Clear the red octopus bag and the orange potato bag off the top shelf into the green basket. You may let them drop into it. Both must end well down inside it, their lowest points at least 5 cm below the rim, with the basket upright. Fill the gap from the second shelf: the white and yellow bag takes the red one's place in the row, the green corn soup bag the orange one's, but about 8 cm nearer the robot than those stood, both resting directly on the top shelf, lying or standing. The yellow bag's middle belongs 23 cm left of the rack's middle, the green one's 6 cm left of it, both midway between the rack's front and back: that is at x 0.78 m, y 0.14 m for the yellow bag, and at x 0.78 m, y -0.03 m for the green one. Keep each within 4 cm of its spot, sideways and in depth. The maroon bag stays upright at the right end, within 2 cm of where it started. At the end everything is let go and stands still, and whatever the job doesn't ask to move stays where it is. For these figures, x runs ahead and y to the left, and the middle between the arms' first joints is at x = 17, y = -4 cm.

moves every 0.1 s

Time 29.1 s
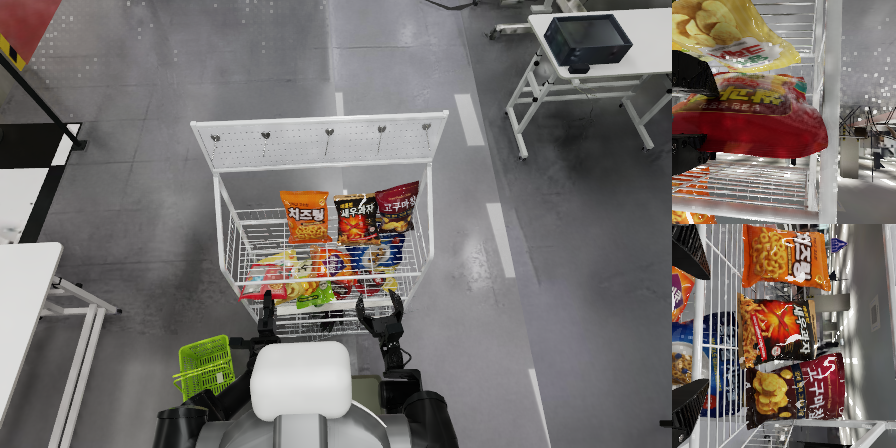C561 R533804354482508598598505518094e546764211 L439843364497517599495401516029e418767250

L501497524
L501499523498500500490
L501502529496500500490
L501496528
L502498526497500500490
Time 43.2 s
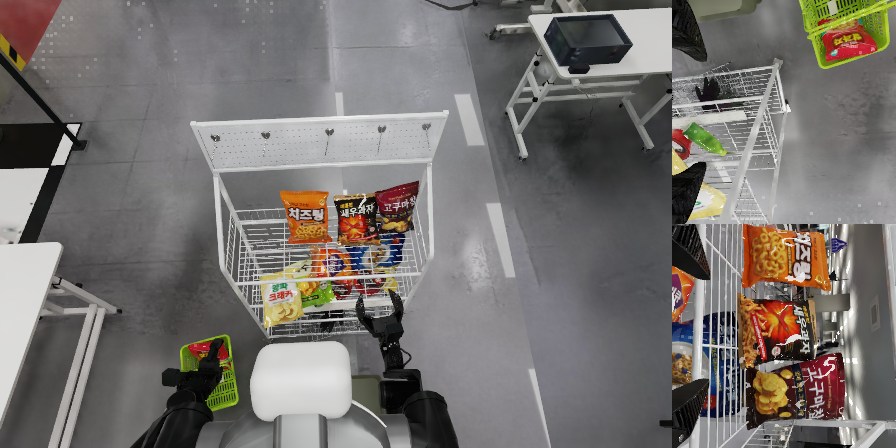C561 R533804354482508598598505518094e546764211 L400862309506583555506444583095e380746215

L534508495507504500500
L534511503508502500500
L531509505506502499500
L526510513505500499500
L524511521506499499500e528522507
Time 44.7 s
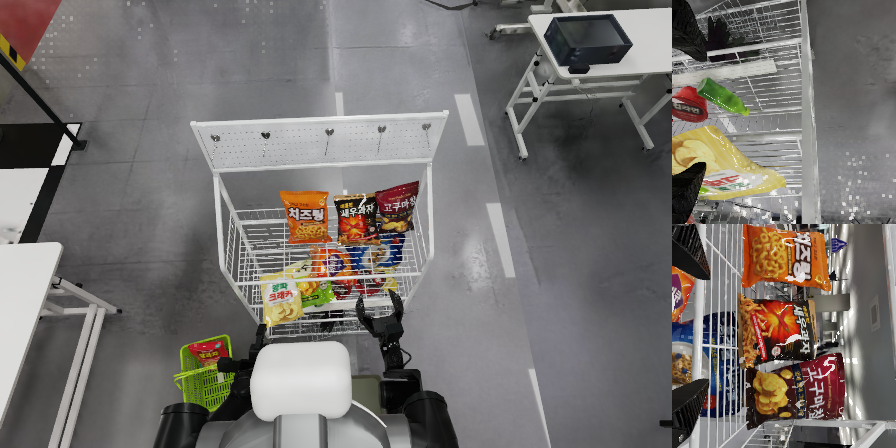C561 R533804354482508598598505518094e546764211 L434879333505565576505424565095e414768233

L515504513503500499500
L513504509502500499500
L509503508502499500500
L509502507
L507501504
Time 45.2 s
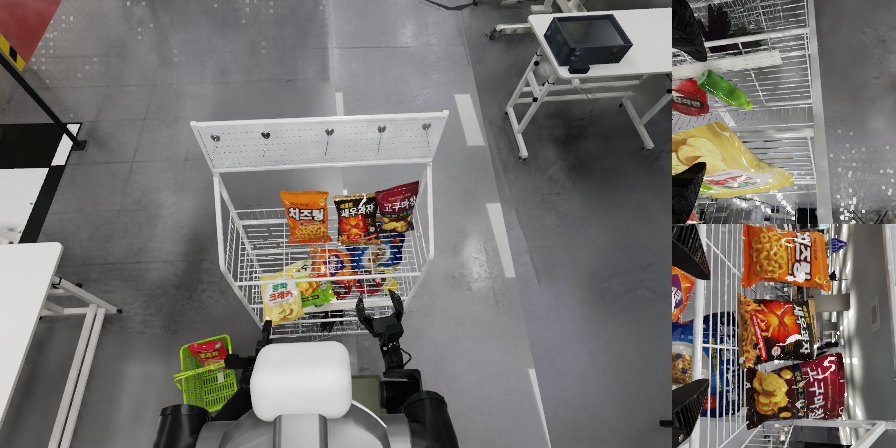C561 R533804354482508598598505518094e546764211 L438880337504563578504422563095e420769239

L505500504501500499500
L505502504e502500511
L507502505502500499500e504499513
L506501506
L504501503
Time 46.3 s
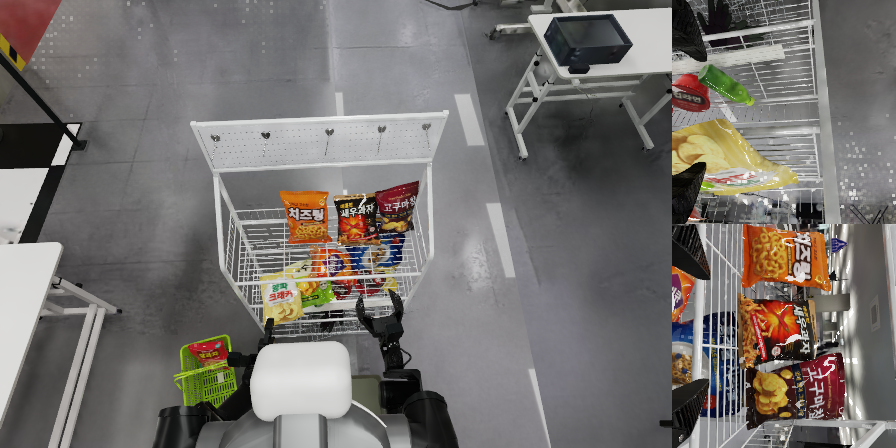C561 R533804354482508598598505518094e546764211 L440881340505561579504421561095e422769245

hold
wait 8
L500501514
L500501528
L501497535
L501496531
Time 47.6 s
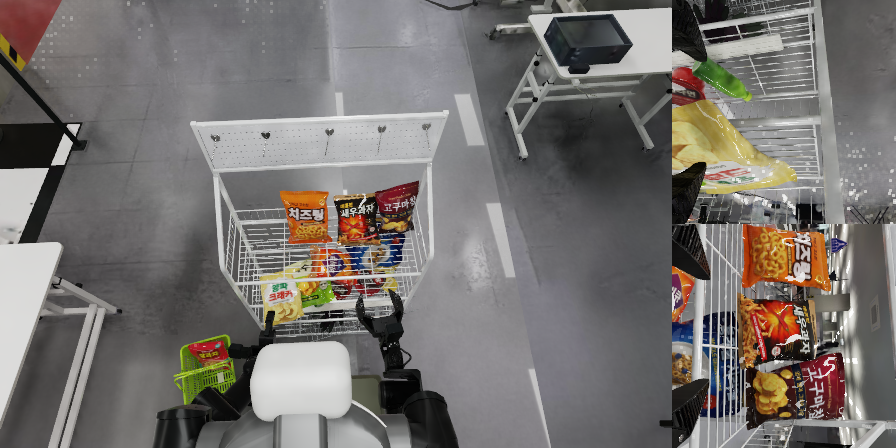C561 R533804354482508598598505518094e546764211 L440882348505561579503421561095e427767254

L501498521
L500498517
L501499510501499500489
L501498507501499501489
L502498504500500500460
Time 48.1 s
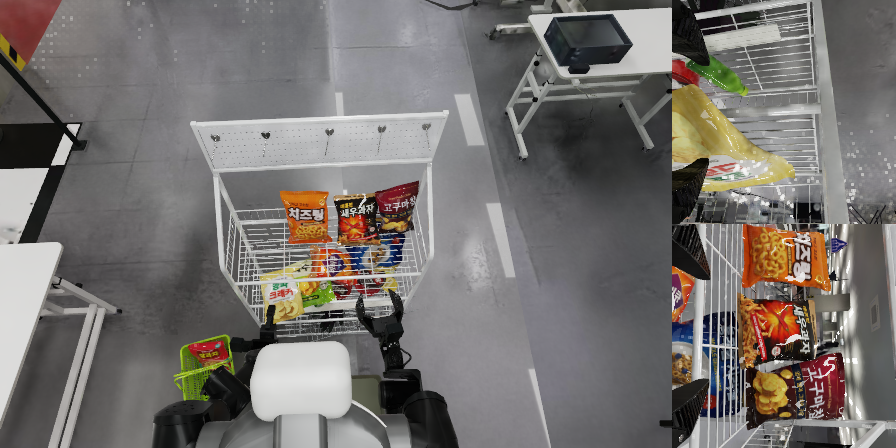C561 R533804354482508598598505518094e546764211 L440882353504561579503421561087e434764265

L500499502500501500460
L499500501500500500466
L499500500500500500469
L499501500500500500469
L498501500500500500469
hold
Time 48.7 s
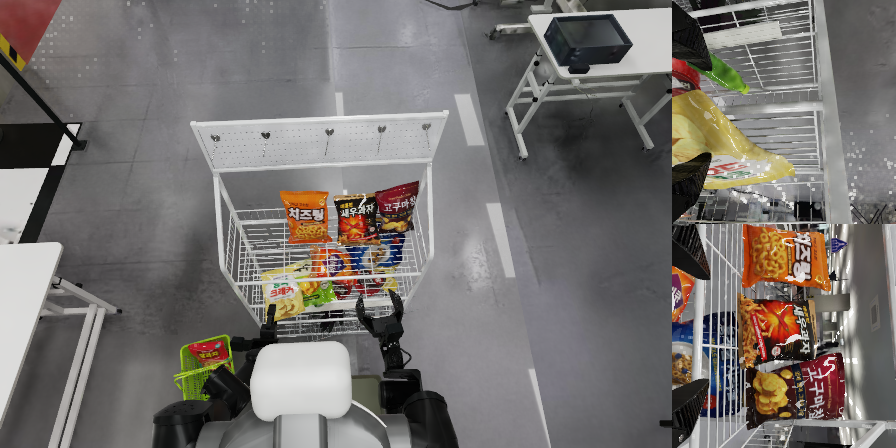C561 R533804354482508598598505518094e546764211 L440882353504561579503420560081e434764264

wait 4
L499500499
L499498499
L499492498503500500490e472511471
L499486496504500500490e467511465
L502484491505502500460
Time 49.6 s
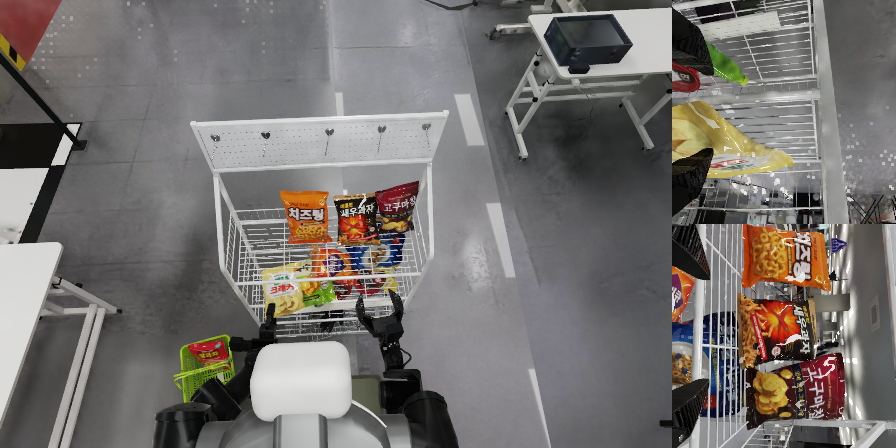C561 R533804354482508598598505518094e546764211 L440877354504557582503418557072e426767256

L500482491506501499460
L499479491507500499460
L499476491508500500460
L500473485509500499460
L499470481509500499460
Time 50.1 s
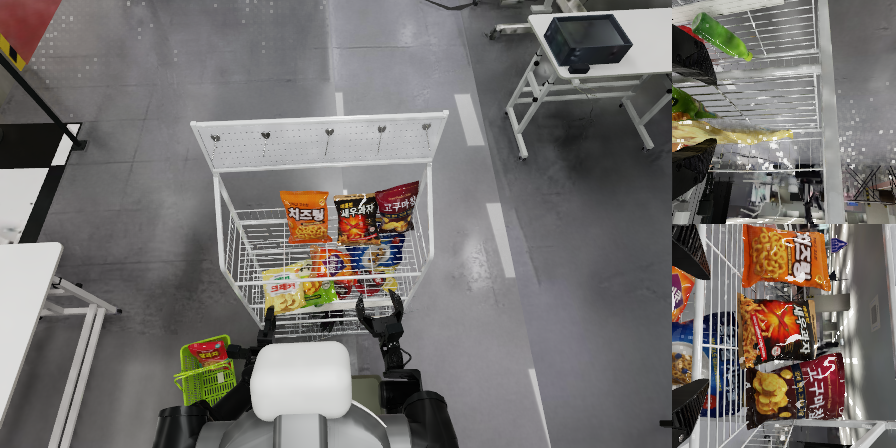C561 R533804354482508598598505518094e546764211 L440865348505545589502411545055e417768242

L498477482506500500460
L499482486505500500460
L499488494504500500460
L499495498502500500460
L499496502
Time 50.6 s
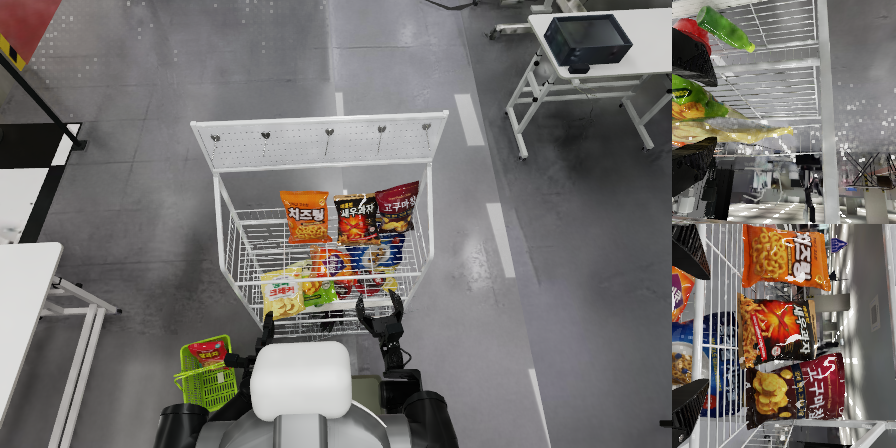C561 R533804354482508598598505518094e546764211 L440860343505541591502409541053e413768235

L499496503
L500496503
L500496503
L500496503
L500496502
L500496502
L499497502
L499498502
L499497502
L499498502
L499498502
L499498501
L500497502
L500497502
L500498502
L499498501
L499498501
L499498501
L499498501
L499498501
L500498501
hold
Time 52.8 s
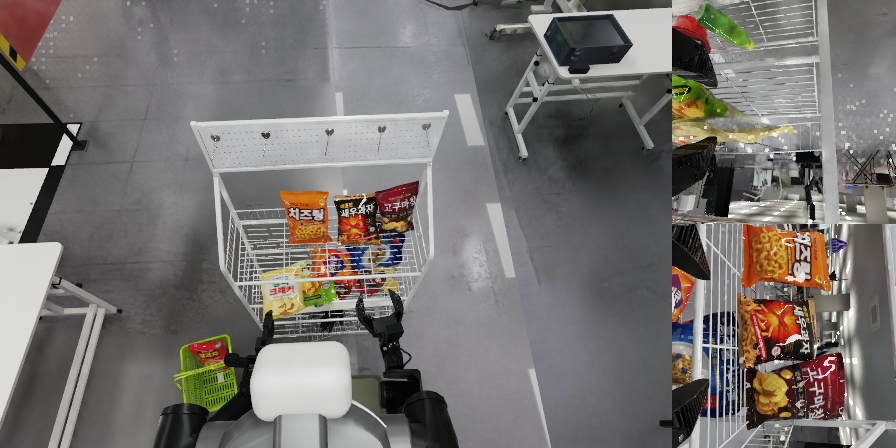C561 R533804354482508598598505518094e546764211 L440859343505540592502408540052e412767234

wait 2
L496496487500501499490
L492493473501501498490
L488495463501501499490
L493498476
L493497477500501499490
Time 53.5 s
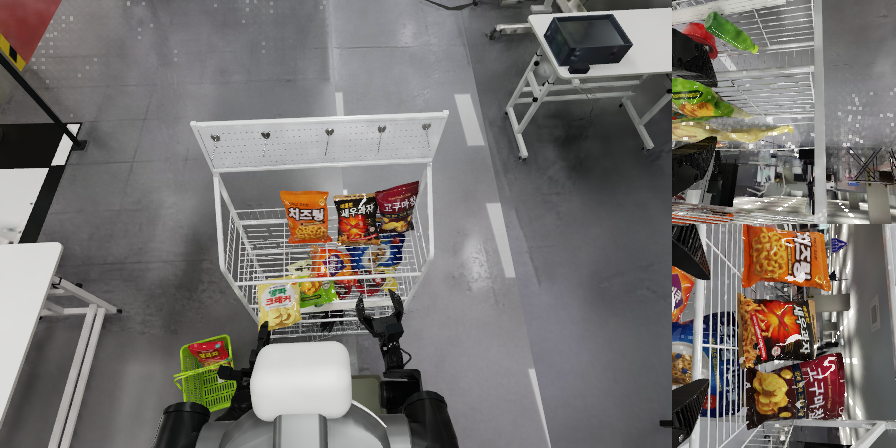C561 R533804354482508598598505518094e546764211 L437856332507537592501407537052e406765225

L491492473502501498490
L489495464501501498490
L490495463501501498490
L490493464501501498490
L489494466500501498490
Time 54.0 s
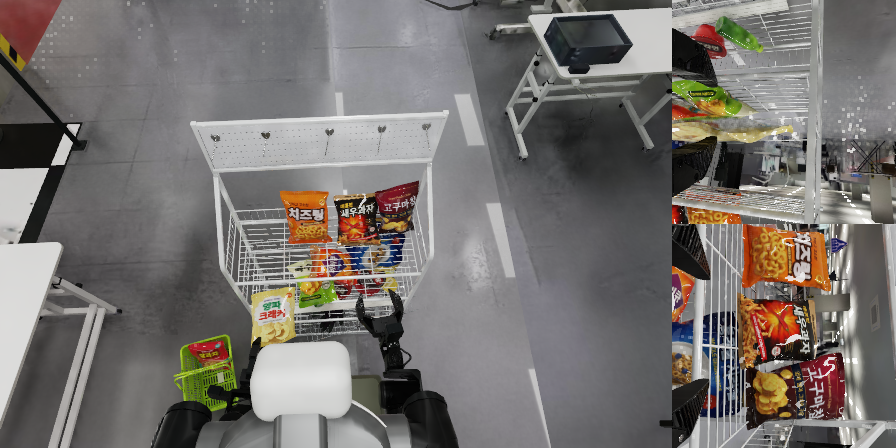C561 R533804354482508598598505518094e546764211 L433851316510534594499406534052e399759214

L490485468501501498490e486483474
L489476468502501498490e483479471
L491466476501502498490
L493459485500502499490
L495450494502502500490
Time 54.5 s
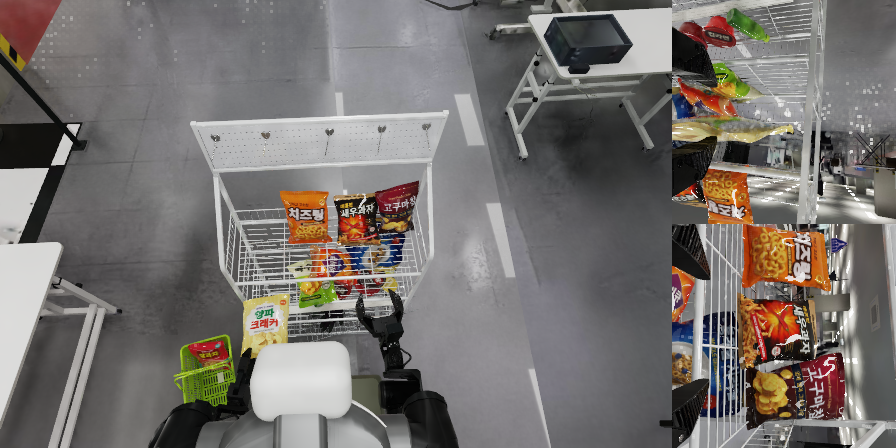C561 R533804354482508598598505518094e546764211 L429834305513530594497405531052e388747203

L497449495
L497448497501502500490e478467486
L498447497e479466488
L496451498501501501490
L497452501
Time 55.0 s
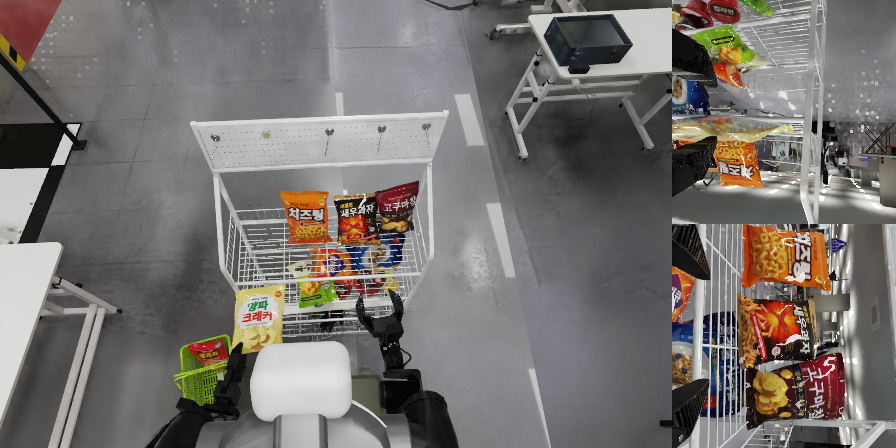C561 R533804354482508598598505518094e546764211 L427807305515528595498404528052e377732198

L497463512500502500490
L498472522
L496485531
L497494535e502512508
L498497535e505515507
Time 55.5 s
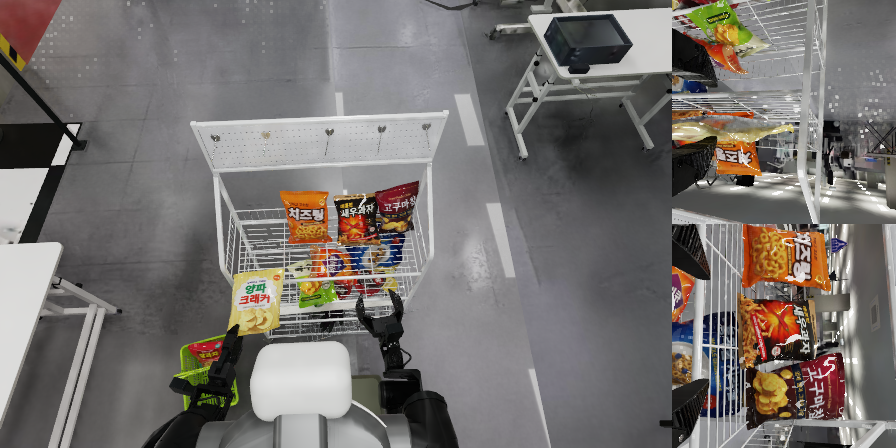C561 R533804354482508598598505518094e546764211 L426797318517528594499404529052e372729203

L496498535
L497499536
L497499538
L498500538
L498501538
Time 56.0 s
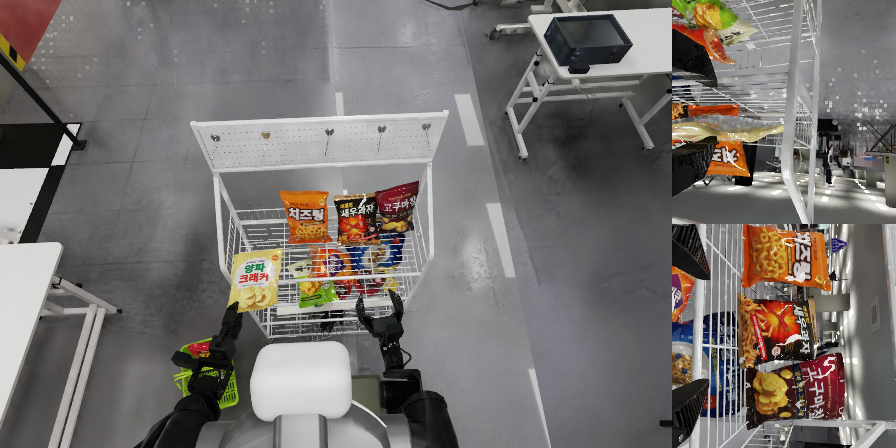C561 R533804354482508598598505518094e546764211 L424797336517528595499404529052e374737211

L498501535
L499503535
L500506536e514522517
L500504529e512518513
L499505529
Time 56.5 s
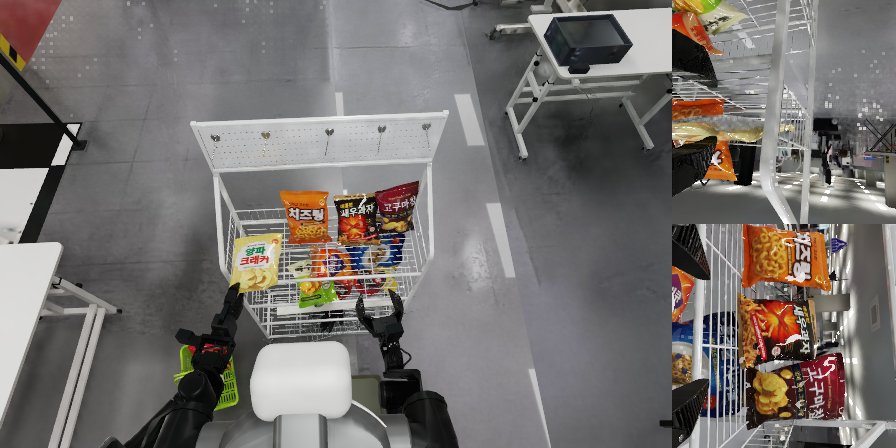C561 R533804354482508598598505518094e546764211 L422800352517528595499404528052e378746219

L500509531
L501507524
L502506520
L502509518
L502508517
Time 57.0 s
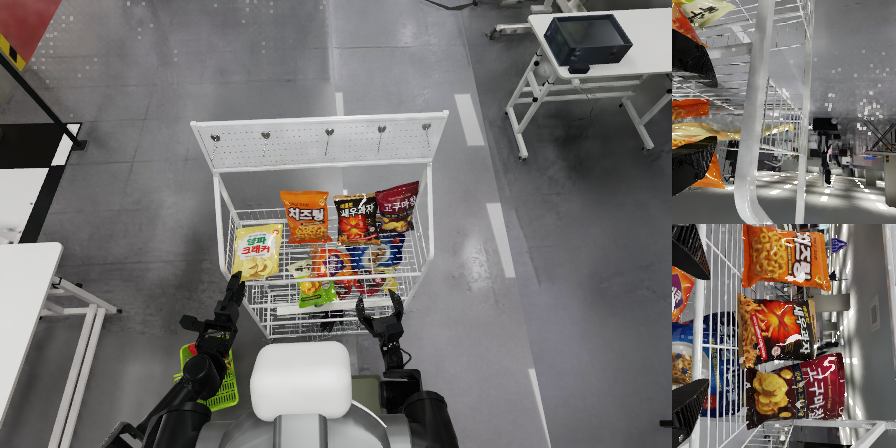C561 R533804354482508598598505518094e546764211 L421804363516528595499404528051e382751227

L502506513
L502506510501500499490
L502506508
L502506506
L502504506
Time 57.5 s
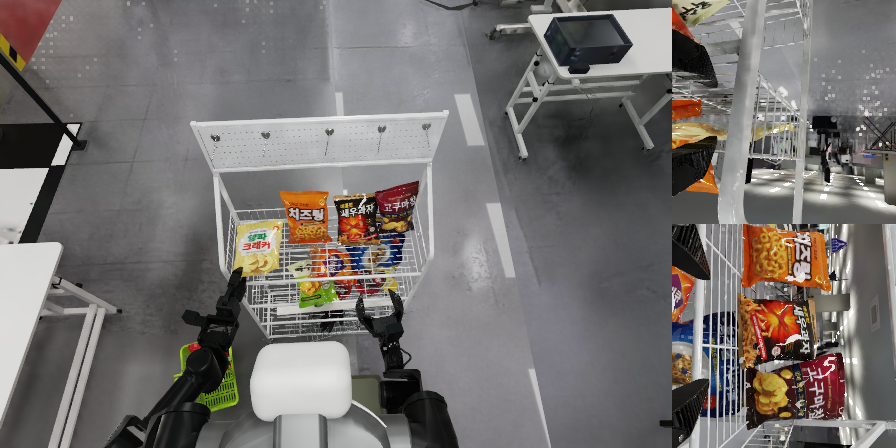C561 R533804354482508598598505518094e546764211 L421806368516527595499404527051e384754231

L502504506
L502504505
L503504504
L502504502
L502503501
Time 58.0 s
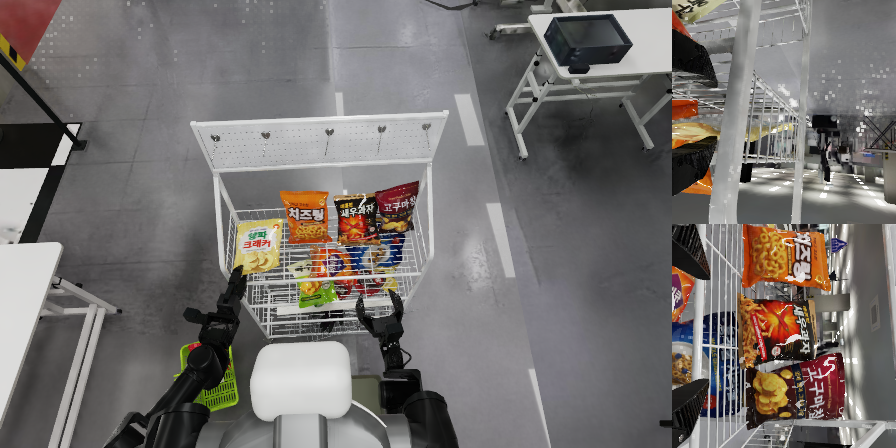C561 R533804354482508598598505518094e546764211 L421807370516526595499404526051e385755233

L502503500
L502503499
L502503499
L502503499
L502503499
L502503499
L502503499
L502501502495501502490
L503499506490501504490
L502499507488502506515
L501502505487502506515
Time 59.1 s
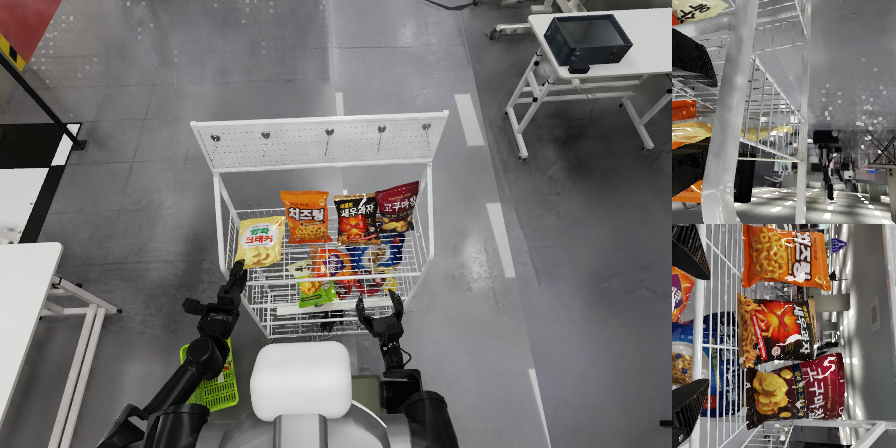C561 R533804354482508598598505518094e546764211 L422806373516539591504408538057e383753236

L500505497488501505531
L500493496494501503523
L496489488498500502518
L493488480500500501509
L493481475500500501509
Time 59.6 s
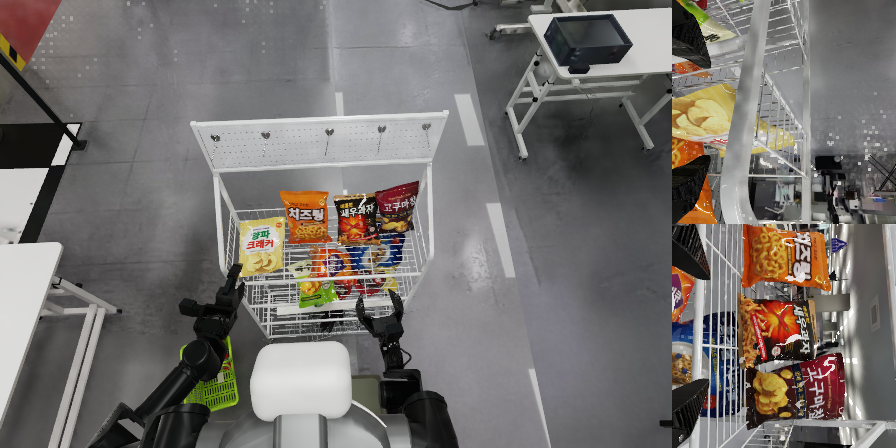C561 R533804354482508598598505518094e546764211 L422803366516548586508412547086e379749234

L491470477500499501507
L494472484500500500507
L496481489500500500505
L497490494e498497492
L499496498e501501495
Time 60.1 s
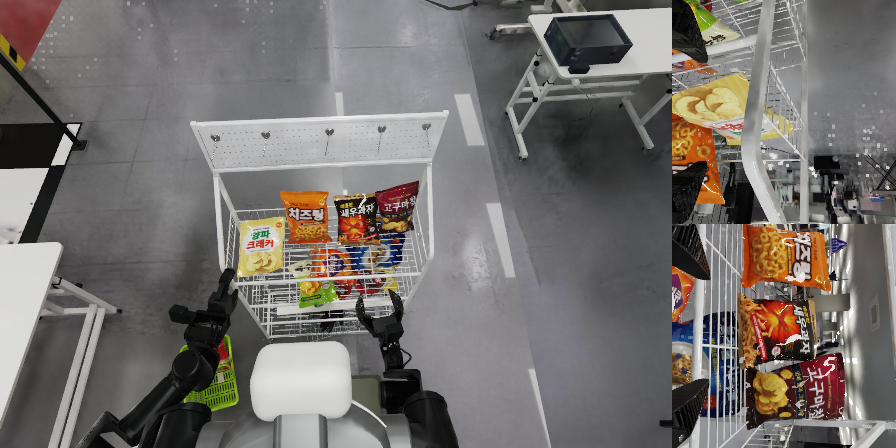C561 R533804354482508598598505518094e546764211 L420794360515548586508412548093e374744228

L499498501
L499497501
L499497501
L499497501
L499497501
L499497501
L499498501
hold
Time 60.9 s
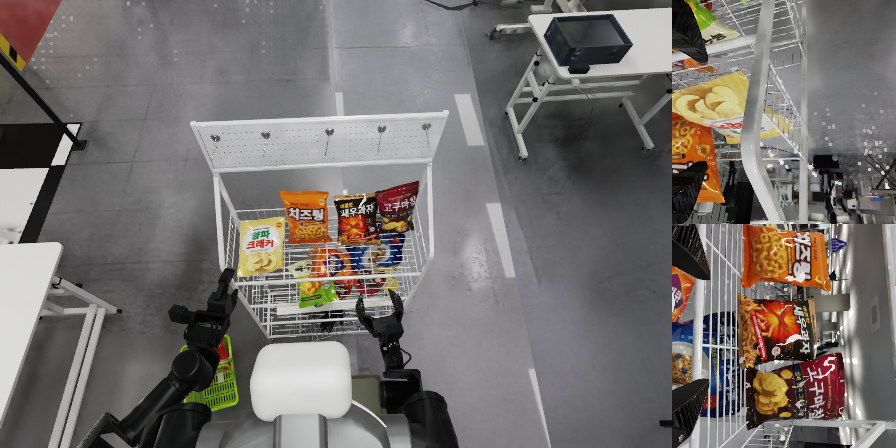C561 R533804354482508598598505518094e546764211 L420794360515548587508412547093e375745229

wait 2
L517488507496501501500
L534476513492501502500
L545464519494501501500
L544465519494500500500
L544467520493500500500
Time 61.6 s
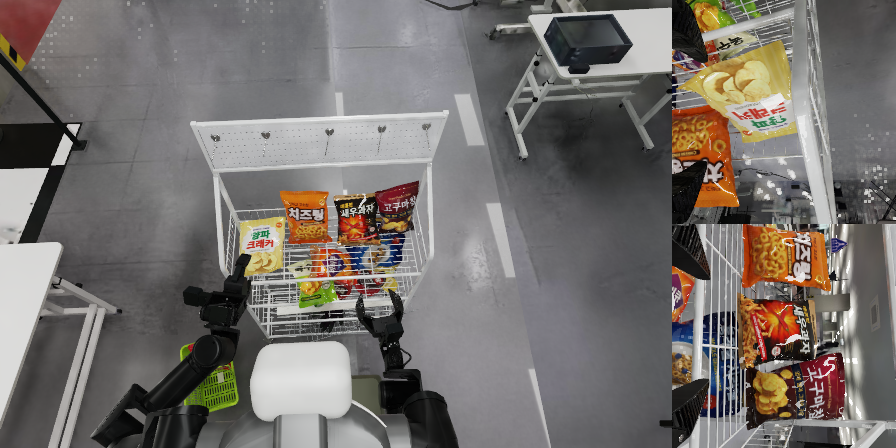C561 R533804354482508598598505518094e546764211 L435784366513562578511421561093e382751243

L544466522494501500500
L537473524495501501500
L531480526495500501500e535507543
L524486522496500500500e530503533
L523489525496500500500
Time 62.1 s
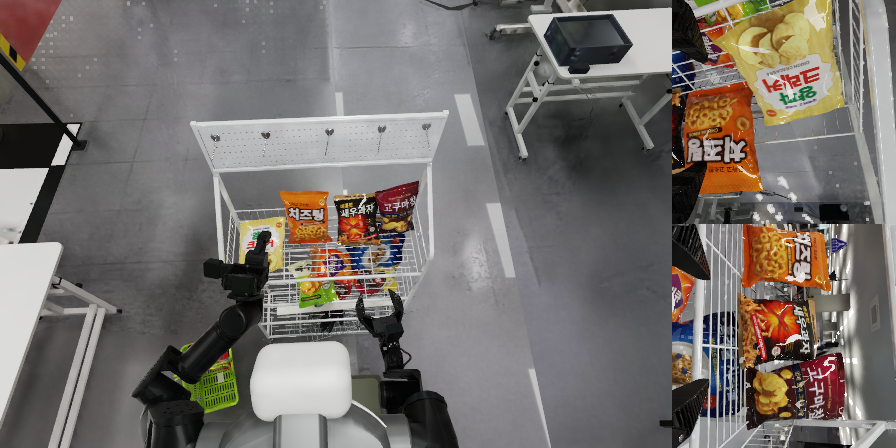C561 R533804354482508598598505518094e546764211 L450774377512570570512429569093e397755265

L520494529495499501500
L520493529496500500500
L519494530496500501500
L519496532495500501500
L520495530495500500500
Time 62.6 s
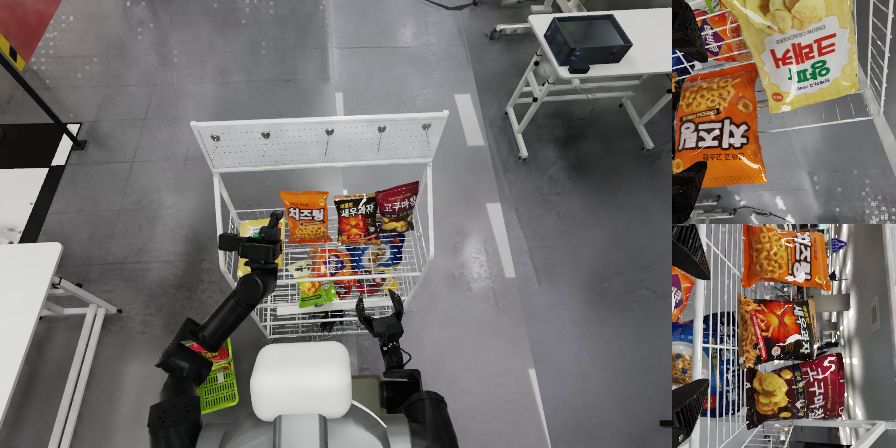C561 R533804354482508598598505518094e546764211 L458773392510577563512436576093e409750282

L519496530495500500500
L519496530495500501500
L517495527496500501500e519474528
L513495517e509478520
L509496515499500501500
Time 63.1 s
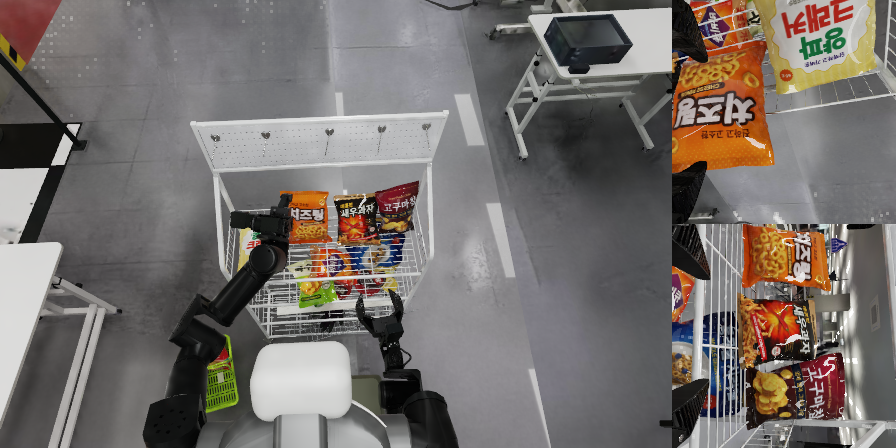C561 R533804354482508598598505518094e546764211 L464772405508581558512442580093e418740295

L509499514498499501500
L510497513498500500500
L509497510e505483512
L506498508499500500500e502483511
L503498508
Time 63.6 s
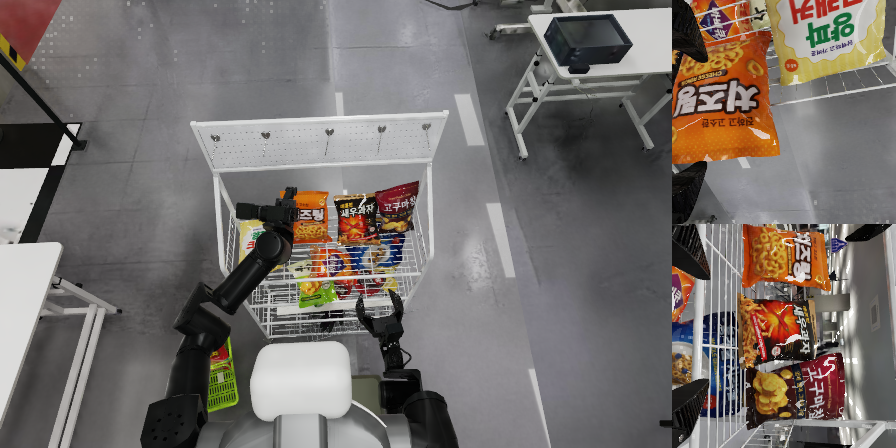C561 R533804354482508598598505518094e546764211 L467772410508583555512444582093e422733300

L503498508499500501500
L506499506
L506498506499500500500
L506499504e502487507
L505499502e499490505
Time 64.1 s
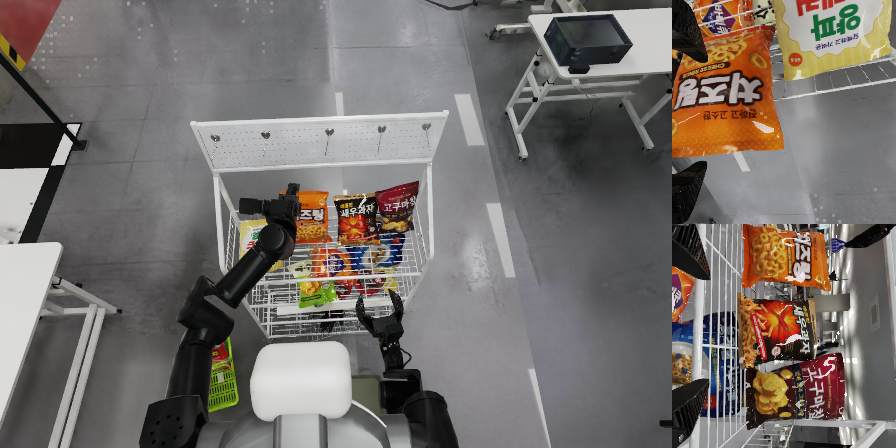C561 R533804354482508598598505518094e546764211 L469772412508584553512446583093e425729303

L499498502
L498500502
hold
hold
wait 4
L502511507
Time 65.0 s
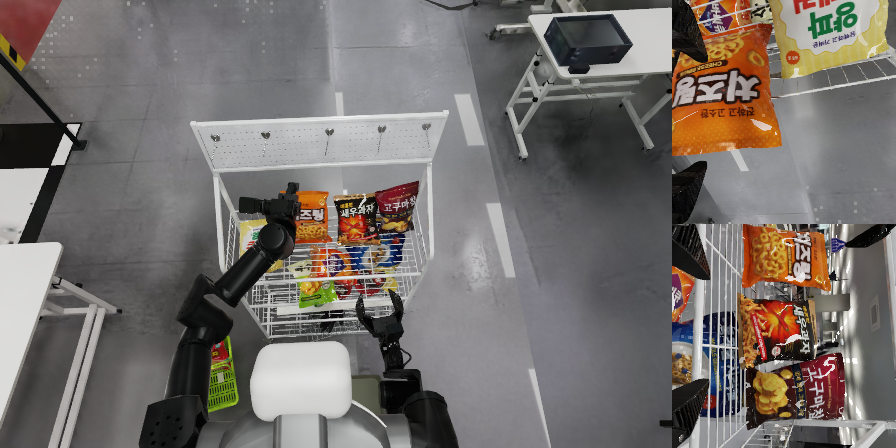C561 R533804354482508598598505518094e546764211 L468773414507584554512445583093e425728303

L503523514
L504529516
L505527516
L504524515
L504523513498499500500
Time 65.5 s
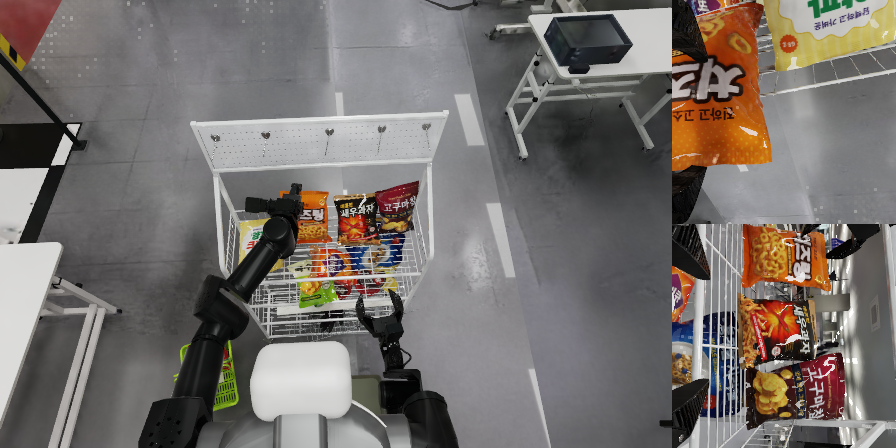C561 R533804354482508598598505518094e546764211 L470787422508584554511446583094e434724305

L503516498496497500500
L497506486495497503500
L499506473492496501500
L500504467492496501500
L499503467492496502500e482504500
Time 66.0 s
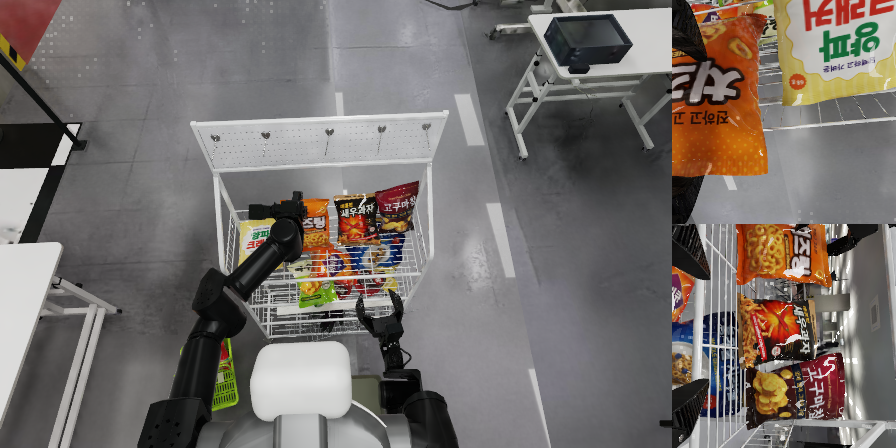C561 R533804354482508598598505518094e546764211 L471790411504590544506456590095e433723306

L500503467492497501500e486501500
L499499477494498501493
L499499486497498501493
L499500490498499501471
L500499493498500501473
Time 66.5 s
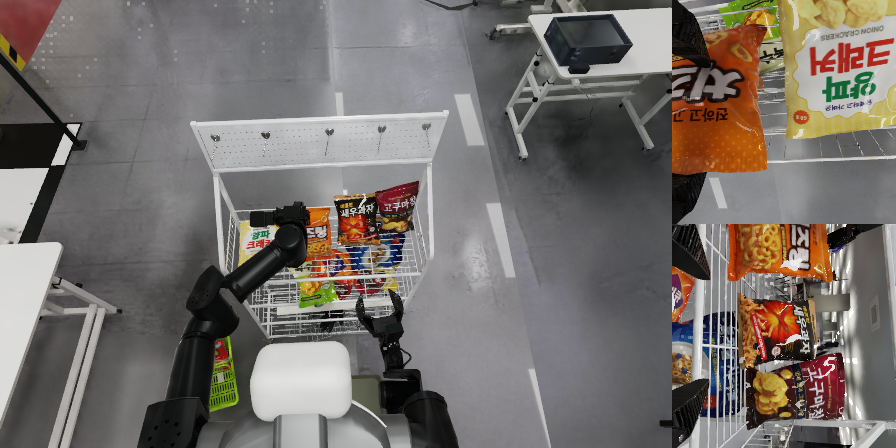C561 R533804354482508598598505518094e546764211 L471789402501593537503463593082e430723306

L498499494498500500460
L498502493497500500462
L497504492497500501460
L497504491496500501460
L497499488497500501460e492493503
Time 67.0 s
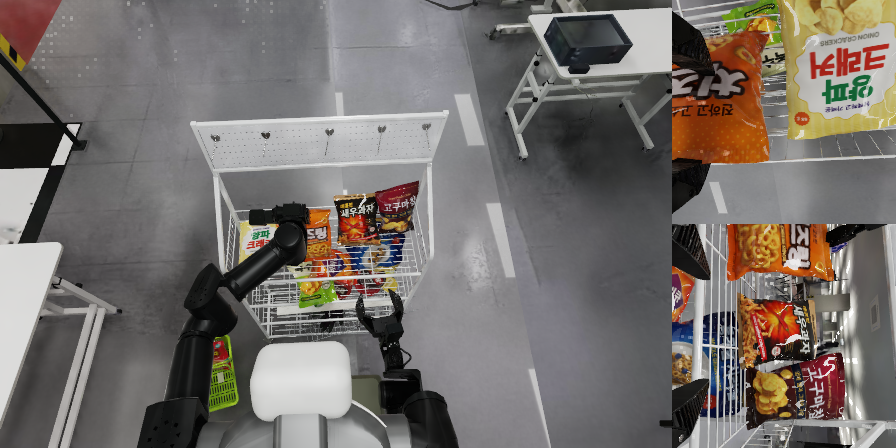C561 R533804354482508598598505518094e546764211 L471786400502594534504466594069e428721306

L497494486497499501460e488491503
L495483484498500501460
L495475482499500500460
L494470483500500500460
L495468485500500501460
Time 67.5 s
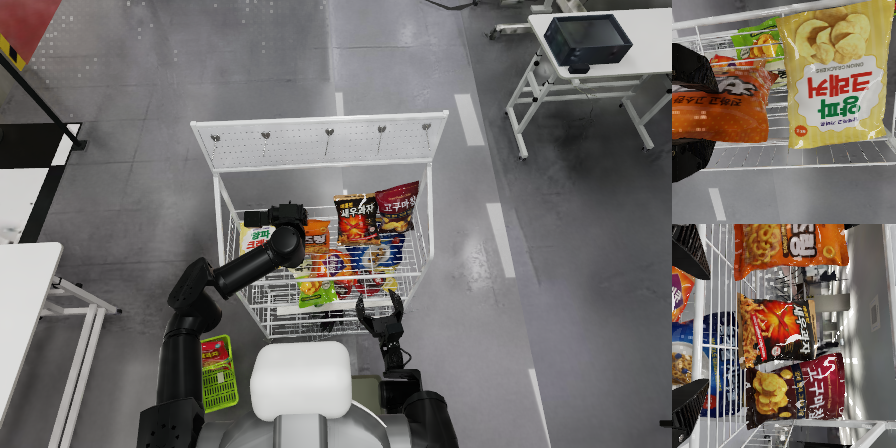C561 R533804354482508598598505518094e546764211 L470775391501595531503469595035e420716307

L497474489501500501464
L499480494501500500468e490482503
L498491496500500500468e493487502
L497494501501500500468
hold
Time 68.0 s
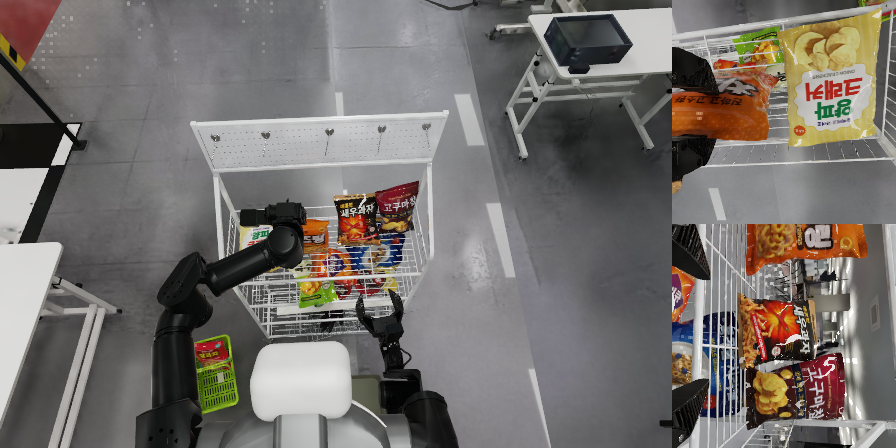C561 R533804354482508598598505518094e546764211 L470769389501595532504468595033e416711308

hold
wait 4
L501488491508502500490
L502477482516505499490
L499479474517507498490
L494485471517506498490
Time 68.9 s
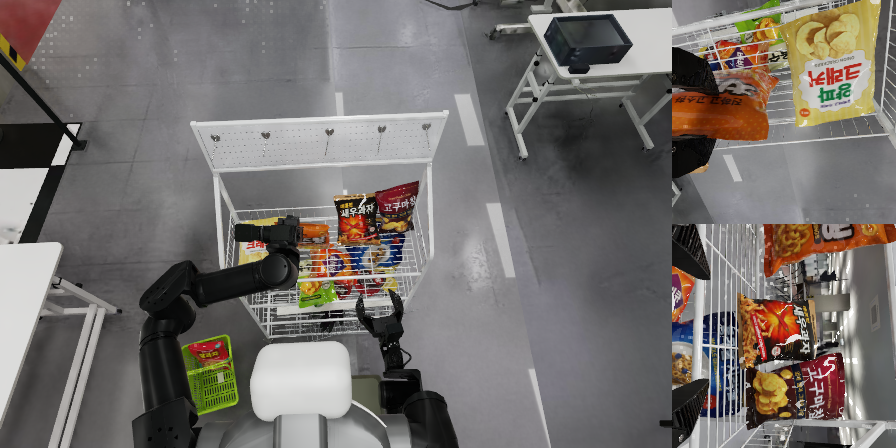C561 R533804354482508598598505518094e546764211 L470760382505585552508448585032e406714305

L488492469516505498490
L486497467514505498490
L488500476509502499490
L489502475509502499490
L488500471512502498490
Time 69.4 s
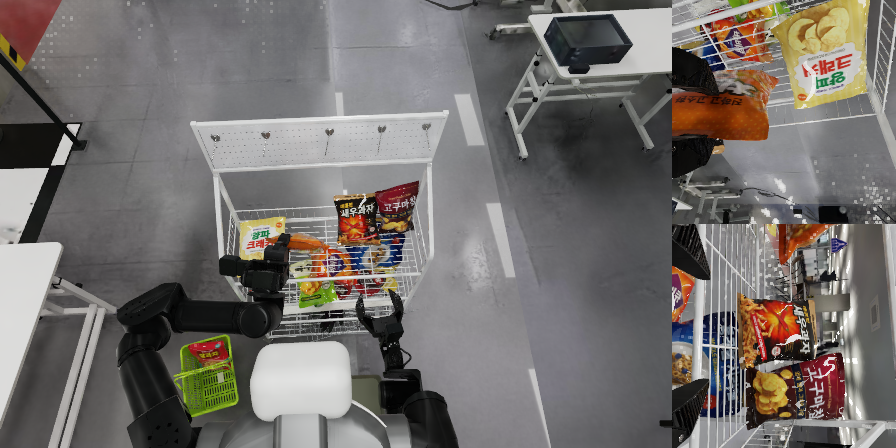C561 R533804354482508598598505518094e546764211 L465756368511569571510428569032e392719296

L487507471508502499490
L489510471507501499490
L487510469508500499490
L486518463507500499490
L486518463507499499490e488535462
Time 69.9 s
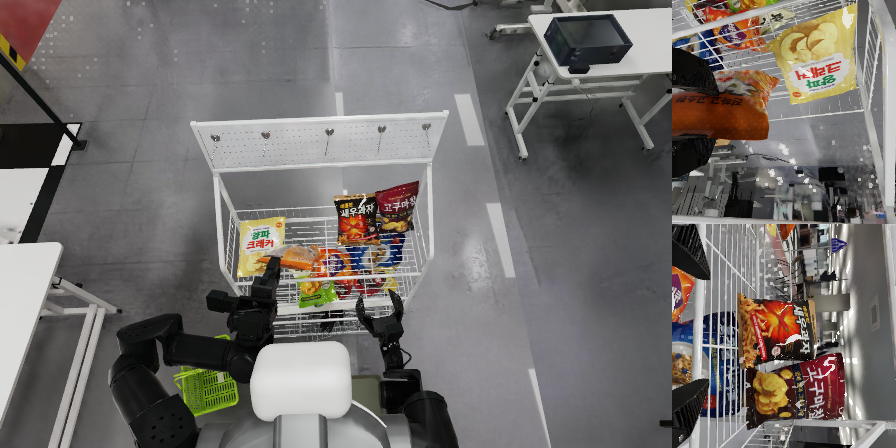C561 R533804354482508598598505518094e546764211 L459757353513555583509416554032e385732282

L487518464506499499490
L488518464506499499490
L492512477503500499490e490519466
L493517477502500499490e490517463
L489516474506498499490
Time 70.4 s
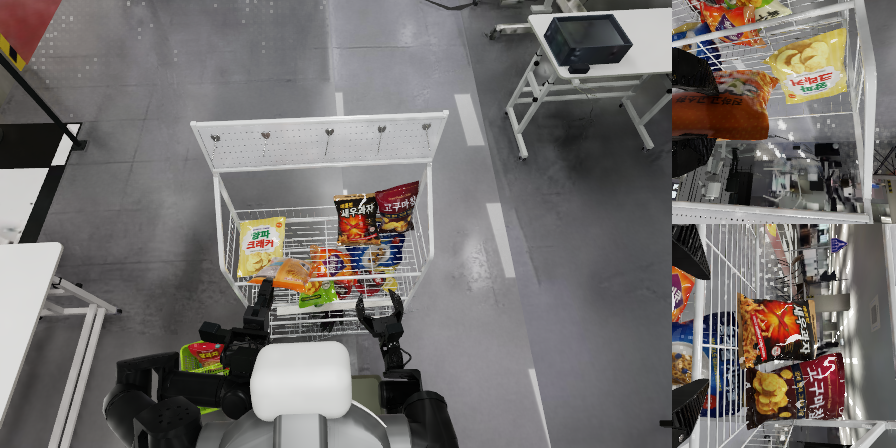C561 R533804354482508598598505518094e546764211 L454762340513543589506410543032e381743264

L489524467504498499490
L492529472503499500490e494510464
L494534475502499500490e495510463
L494536476501498500490
L494536478501497500490
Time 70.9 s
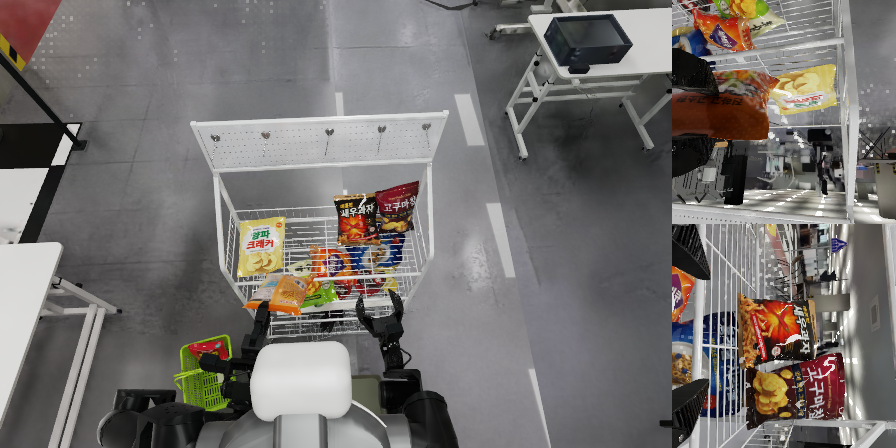C561 R533804354482508598598505518094e546764211 L450775327509535593504406535032e379748247

L495536479501498500490
L496536479501498500490e501506459
L497522487e501504466
L494526487499497500490
L497528487502498499490
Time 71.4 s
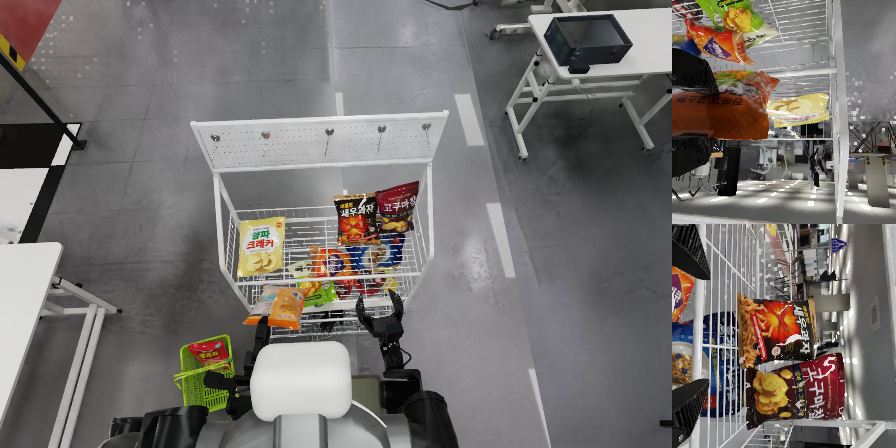C561 R533804354482508598598505518094e546764211 L448789320506532595502405531031e380750233

L496537482501498500490
L497523489e507503472
L499524493499498500490e510505473
L497530494501497500490
L497539492500497500490
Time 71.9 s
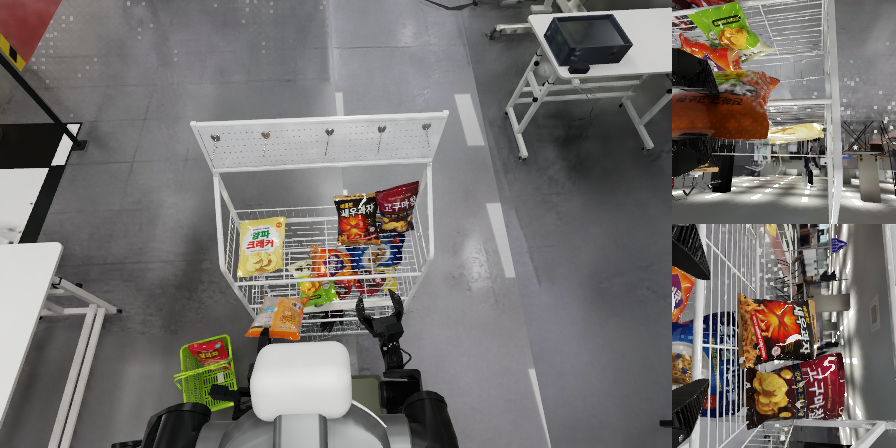C561 R533804354482508598598505518094e546764211 L447804315503529596501404529031e385753221

L499524495
L500523497501499500490
L501530497502499499490
L498539494500497500490
L499524496e515507489
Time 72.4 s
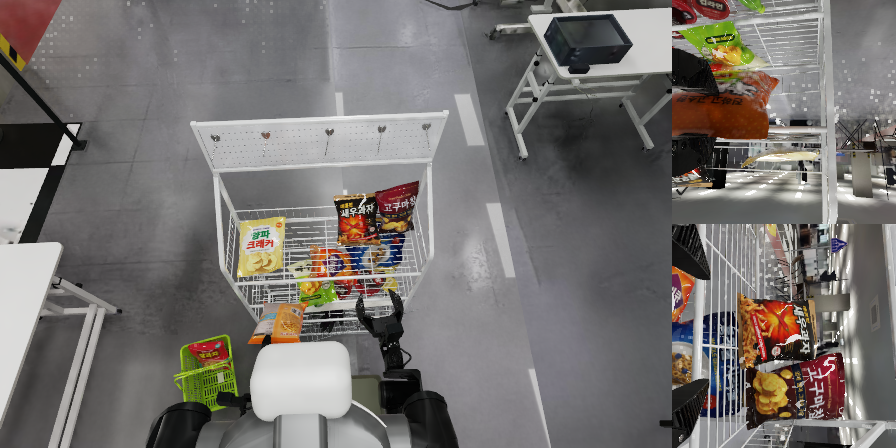C561 R533804354482508598598505518094e546764211 L446818314500527596500404527031e391756218

L500524497500498500490e515506490
L499531497502498500490
L499538495
L500523497
L500519508501498500490
